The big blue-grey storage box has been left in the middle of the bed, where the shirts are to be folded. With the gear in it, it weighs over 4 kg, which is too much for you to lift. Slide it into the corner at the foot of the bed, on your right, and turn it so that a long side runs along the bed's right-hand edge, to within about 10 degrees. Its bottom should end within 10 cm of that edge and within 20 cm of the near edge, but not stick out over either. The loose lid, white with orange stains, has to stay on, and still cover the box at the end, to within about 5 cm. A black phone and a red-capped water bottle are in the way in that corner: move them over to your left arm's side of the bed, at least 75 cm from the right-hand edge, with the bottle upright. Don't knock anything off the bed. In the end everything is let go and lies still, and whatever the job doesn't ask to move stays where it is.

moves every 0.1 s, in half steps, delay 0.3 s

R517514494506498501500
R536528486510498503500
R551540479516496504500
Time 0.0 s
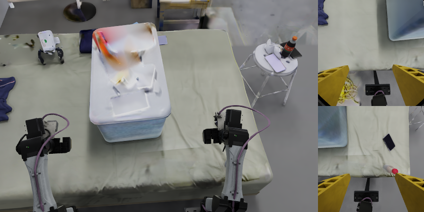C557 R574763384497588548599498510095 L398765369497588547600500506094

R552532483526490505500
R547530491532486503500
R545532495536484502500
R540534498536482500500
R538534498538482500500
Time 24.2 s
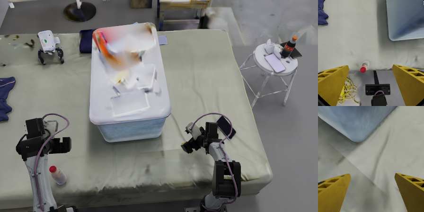C557 R552819408453573550570497571093 L398765369497588547600500506094

R568520507489506505500
R568520507489506505500
R570520508489506507500
R566520507489504507500
R566520507491504509500
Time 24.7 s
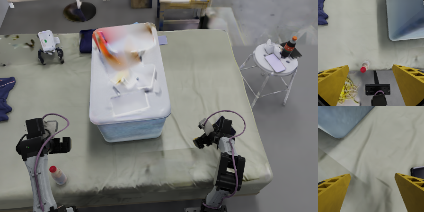C557 R570820415459573554576496564093 L398765369497588547600500506094

R564520505491504509500
R564520503491506509500
R564520503491506511500
R564522503491504511500
R562522503493504511500
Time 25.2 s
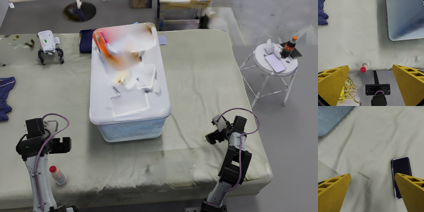C557 R586820420463573557581495559093 L398765369497588547600500506094

R533522493491502511500
R525522491491500513500
R521522490491500513500
R525522495493500513500
R521524490493502513500
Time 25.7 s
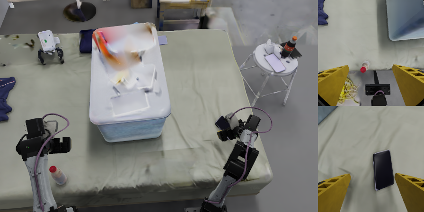C557 R604821425467572561585494552093 L398765369497588547600500506094

R515524488493500513500
R507522489493500513500
R503520490493498513500
R495520487491498513500
R496520485491498513500
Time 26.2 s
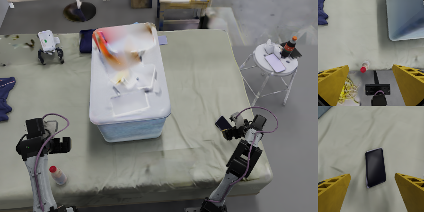C557 R612821427468571563587495550093 L398765369497588547600500506094

R496522485491498513500
R500522486491500513500
R500522486491500513500
R492522483491498513500
R486522482491498511500
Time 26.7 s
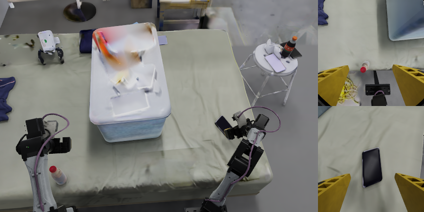C557 R614821429468571563587495549093 L398765369497588547600500506094

R482522482491496511500
R482522484491498511500
R484522484491498513500
R486520484493498511500
R487518487493498509500
